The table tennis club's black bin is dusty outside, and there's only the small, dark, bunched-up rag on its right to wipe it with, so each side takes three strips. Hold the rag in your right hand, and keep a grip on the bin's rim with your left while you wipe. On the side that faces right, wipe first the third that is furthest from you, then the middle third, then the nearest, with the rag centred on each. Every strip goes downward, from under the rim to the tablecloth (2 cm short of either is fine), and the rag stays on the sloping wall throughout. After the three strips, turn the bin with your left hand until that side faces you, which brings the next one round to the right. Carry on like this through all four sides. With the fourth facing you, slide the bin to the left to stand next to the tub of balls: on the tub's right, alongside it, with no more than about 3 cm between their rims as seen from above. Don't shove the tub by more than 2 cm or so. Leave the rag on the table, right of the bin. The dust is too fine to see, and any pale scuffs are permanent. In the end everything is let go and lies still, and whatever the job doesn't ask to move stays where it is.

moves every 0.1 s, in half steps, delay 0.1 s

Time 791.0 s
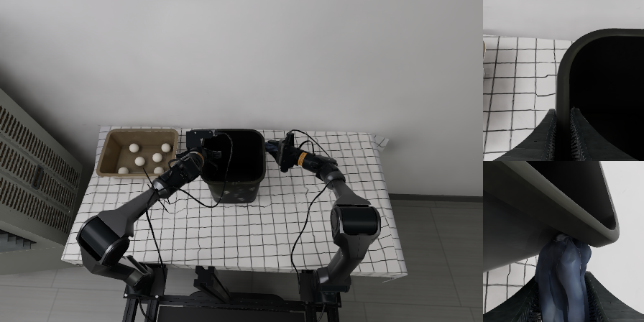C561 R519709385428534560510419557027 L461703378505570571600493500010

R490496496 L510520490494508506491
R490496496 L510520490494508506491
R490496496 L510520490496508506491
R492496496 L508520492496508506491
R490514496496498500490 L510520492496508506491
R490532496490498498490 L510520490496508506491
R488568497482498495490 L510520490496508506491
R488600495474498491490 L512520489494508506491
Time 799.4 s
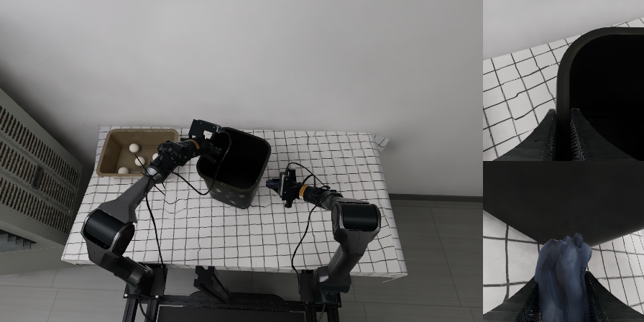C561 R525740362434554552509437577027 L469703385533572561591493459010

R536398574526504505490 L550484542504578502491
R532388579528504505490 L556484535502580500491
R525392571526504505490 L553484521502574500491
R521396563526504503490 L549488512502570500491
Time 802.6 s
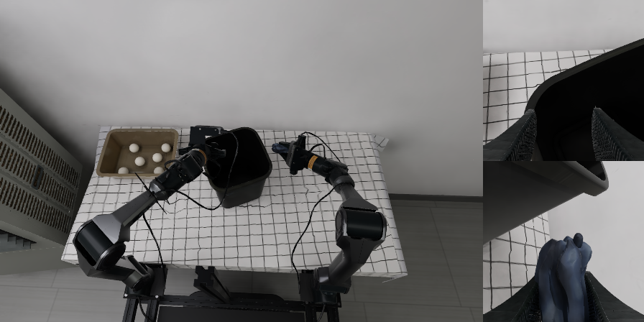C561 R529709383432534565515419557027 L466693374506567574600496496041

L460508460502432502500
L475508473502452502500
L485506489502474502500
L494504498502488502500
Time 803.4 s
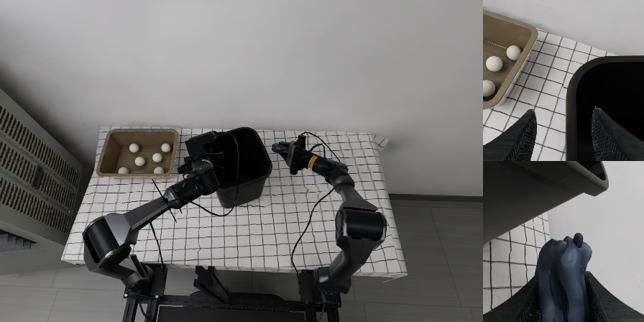C561 R529709383432534565515419557027 L459694366478567571594495534041

L502502504
hold
hold
hold
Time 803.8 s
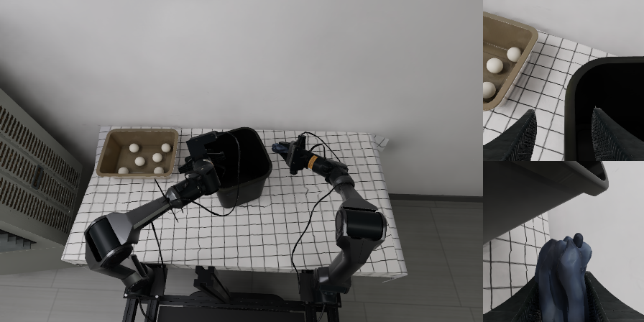C561 R529709383432534565515419557027 L459694366477566571594496534041

hold
L504532500494500498500
L508562502488500497500
L508568502488500497500
L510564502488500495500
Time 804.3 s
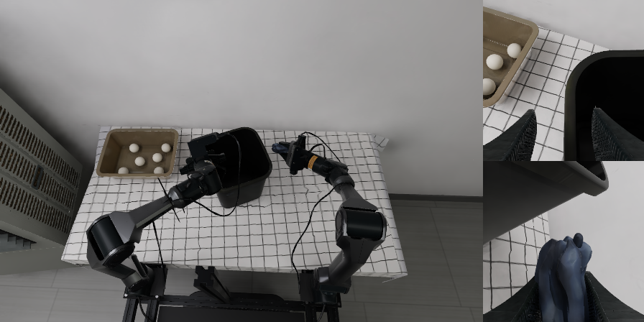C561 R529709383432534565515419557027 L460698366476568570594498535041

L506540502492500494460
L502522502496502496460
L500514500498502496475
L498512500498500498490
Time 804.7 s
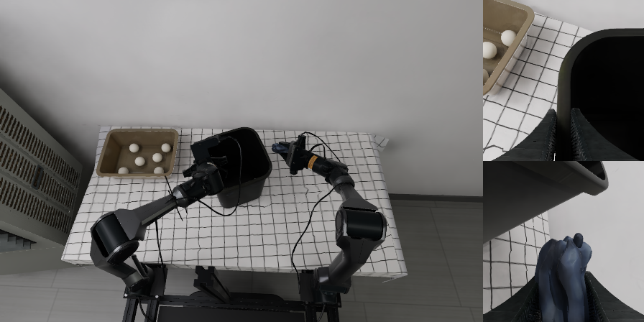C561 R529709383432534565515419557027 L461703366477570567594497535010

L498512498496502500490
L498512498496502500490
L496502510498514500490
L497494520498524500490
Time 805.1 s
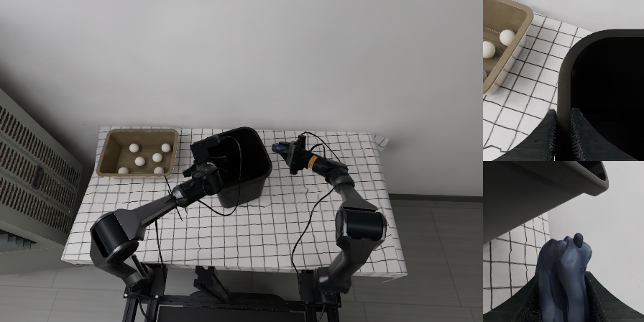C561 R529709383432534565515419557027 L461703367478570568594496535010

L500494538498546502490
L506494548498564504490
R484496501502496500490 L514496541500560504490
R468494502502492500490 L519498529500550504491
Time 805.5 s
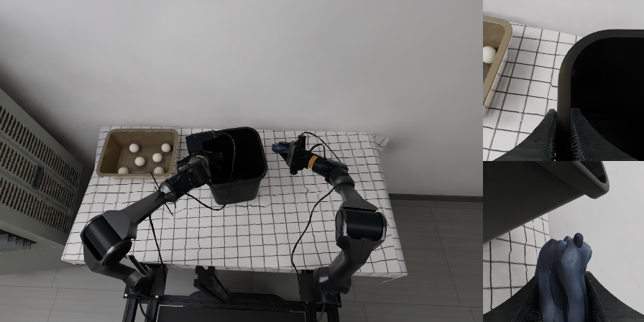C561 R529709383432534565515419557027 L459702374493571570599495514010

R456494502502490500490 L524516509498532502491
R448498503500490500490 L522530497498520502491
R450502502498492500490 L516526493498510504491
R454506502498494502490 L510522492496506504491
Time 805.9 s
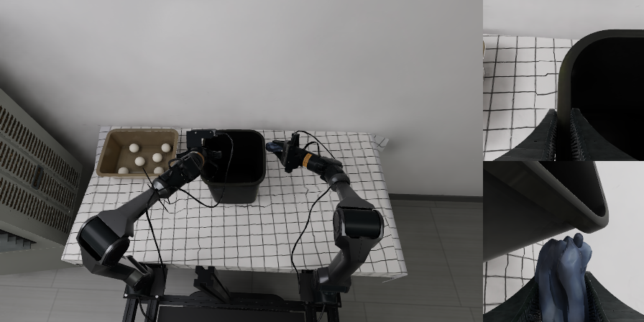C561 R522707384428533562511418556027 L462703377506570571600493499010

R472508503 L508522490496504506491
R482506501 L508522490496504506491
R482502497 L508522490494504506491
R484502495 L508522490494506506491
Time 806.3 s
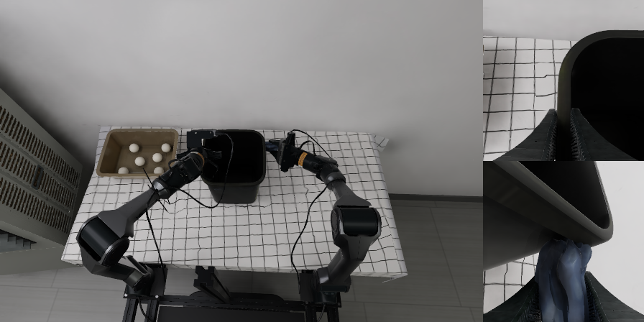C561 R520708385429533562511418556027 L462703377506570571600493499010

R484502495 L508522490494506506491
R484502495 L508522492494506506491
R486502495 L508520492496506506491
R486502495 L506520492496506506491
R486520491494496498490 L506520492496504506491
R483538489490496498490 L508520492494504506491
R481574489480496495490 L508520492494506506491
R477602485472494493490 L508520492494506506491
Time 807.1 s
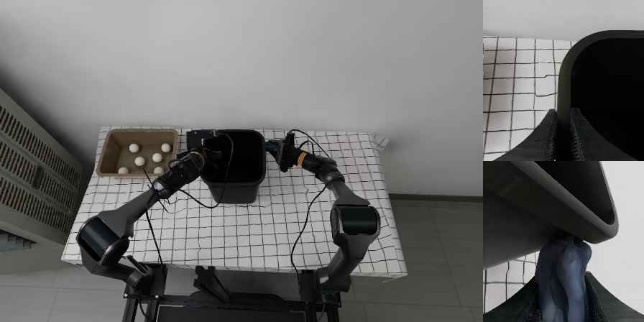C561 R519711386430535562512419558027 L462703377506570571600493499010

R477624483468496492490 L508520492496506506491
R477634481465496490490 L508520492496506506491
R479634479465496490490 L508520492496504504491
R479632479467496488490 L508520492494504504491
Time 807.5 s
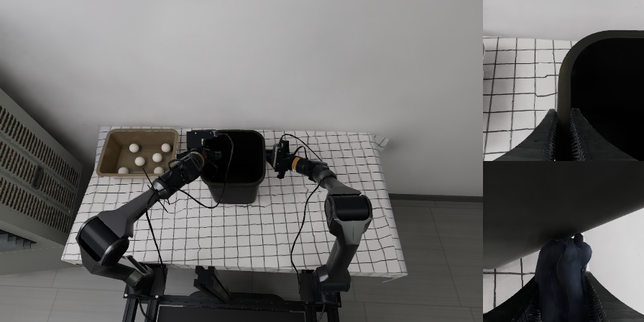C561 R518729386432547557510430571027 L462703377506570571600493499010

R479614481471496489490 L508520492494504504491
R481600481475494489490 L508520492494504504491
R483576481480494493490 L508520494496504504491
R483560481484494495490 L508518494496504504491
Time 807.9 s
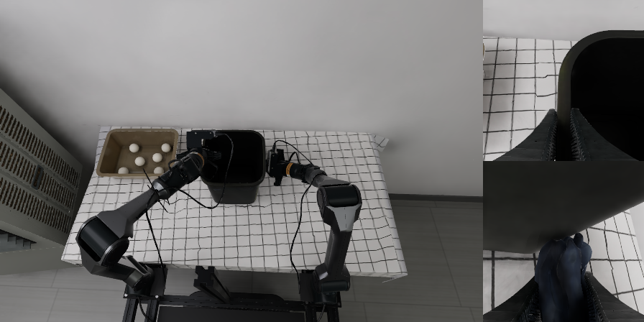C561 R517747385436559550508441580027 L462703377506570571600494498010

R485542481490494496490 L508518494496504504491
R485530481492494496490 L508520494494504504491
R509516482496492498490 L508518494494504504491
R533504480498492500490 L508518494496504504491
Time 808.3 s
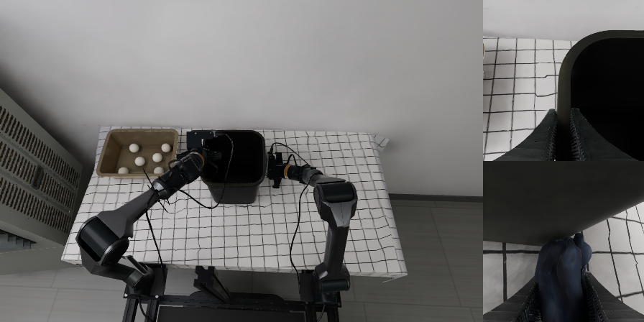C561 R517753385438563547507445583027 L462703377506570571600494498010

R546438462514490507490 L508518494496504504491
R551378445529490513490 L508518494494504504491
R547322438545492516490 L504518494494504504491
R535298434553494517490 L502518494496502504491
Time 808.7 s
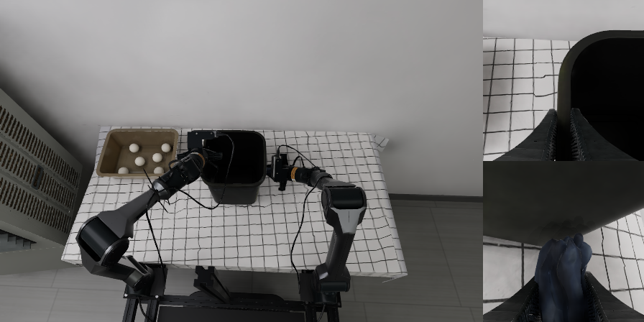C561 R521742378432556548505438579027 L462703377507570571600494497010

R517312437549498516490 L500518494496502504491
R507336442543500514490 L500518494494500504491
R480400465526502509490 L500518494494500504491
R459452486512504505490 L498518494494500504491
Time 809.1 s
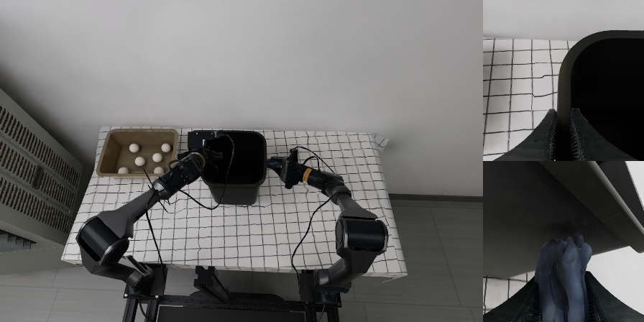C561 R521711369426535558508420559027 L463703377507570571600494497010

R468512498496506500490 L500518494494500504491
R478544495488502497490 L500518494496500504491
R477574487480496497490 L504518494496502504491
R473604483474494495490 L504518494494502504491
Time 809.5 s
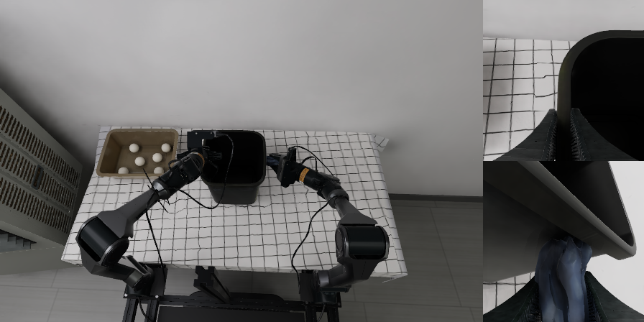C561 R520711371430535563512419558027 L462703377506570571600494497010

R471626477468494492490 L504518494494502504491
R471636475465494490490 L504518494496502504491
R473636473465494490490 L504518494496502504491
R473632473467494490490 L506518494494502504491
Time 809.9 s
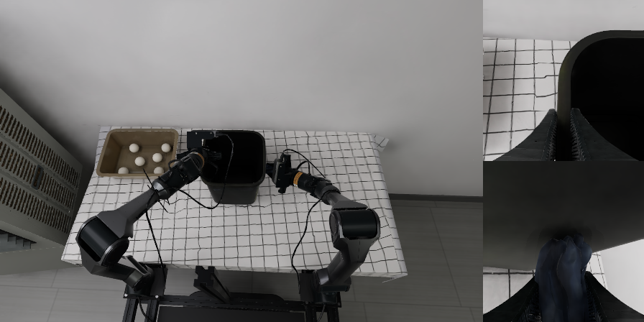C561 R518729371433548557510430571027 L462703377506570571600494497010

R475614475472494491490 L506518494494502504491
R477598479476494493490 L506518494496502504491
R479570483484494495490 L506518494496502504491
R479552487488494497490 L506518494494502504491
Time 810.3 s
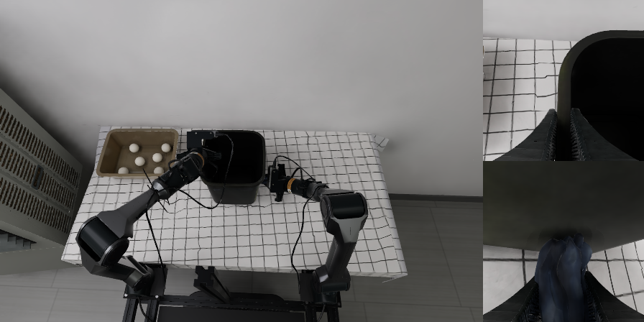C561 R517748369437560549508442581027 L462703377506570572600494498010

R481534487492494496490 L506518494494502504491
R481524487496492498490 L506518494496502504491
R503508486498492500490 L506518494496502504491
R525498485500492502490 L506518494494502504491
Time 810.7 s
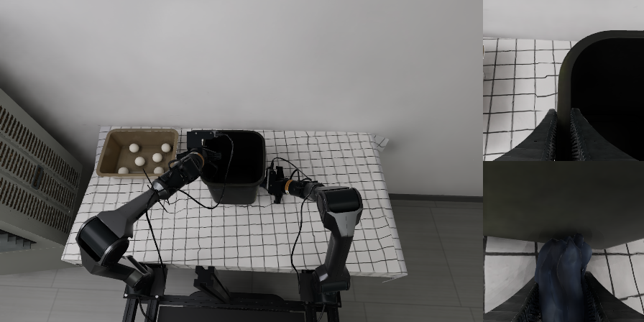C561 R517753369438564547507446584027 L462703377506570572600494498010

R539436468516490509490 L508518494494502502491
R548376450531488515490 L506518494496502504491
R543324434545492516490 L502518494496502504491
R531302428551494518490 L502518494494502504491
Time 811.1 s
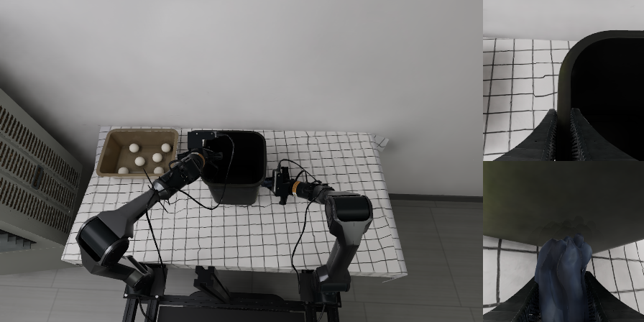C561 R520741364432555549506438578027 L463703377507570572600494497010

R513320431547496514490 L500518496494500504491
R501342438541496512490 L500518496494500504491
R476410459522500507490 L500518496494500504491
R455466478506502504490 L500518496494500504491
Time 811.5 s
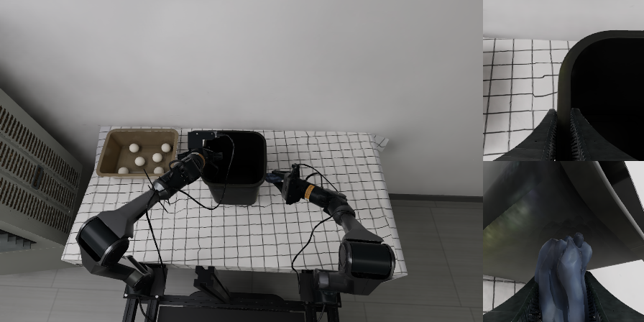C561 R521711355426534559509419558027 L463703377507570572600494497010

R468502492 L500518496494500504491
R484506495 L502516494494500504491
R490502490 L508518492494502502490
R490502490 L508518492494502502490
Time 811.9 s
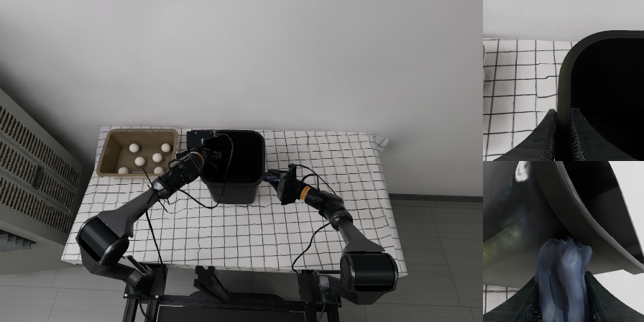C561 R518709354428533562511418556027 L461703378506570572600494498010

R490502490 L508518492494502502490
R489502488 L508518492494502502490
R489502488 L508518490494502502491
R491500488 L510518492494502502490
R489520488496496500490 L510518492494502502490
R489540488490496498490 L510518490494502502490
R485574489480496495490 L510516490494502502490
R483606487472496493490 L510518490494502502490
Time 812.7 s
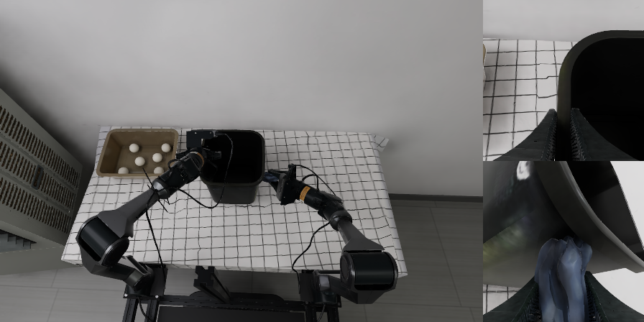C561 R518710355429534562512419558027 L461703378505570572600495498010

R481630485467496490490 L512518489494504502490
R481636483465496490490 L514518489494504502490
R481634483467498490490 L514518489496504502490
R483628483467498490490 L514518489496504502490
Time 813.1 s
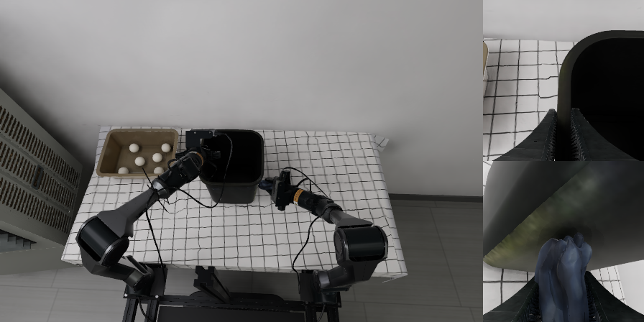C561 R516730355432547555509430571027 L461703378505570572600495498010

R485612481473498489490 L516518489494504502490
R485596483478496491490 L516518489494504502490
R487570487484496493490 L514518489494504502490
R487552489490496494490 L514518489494504502490
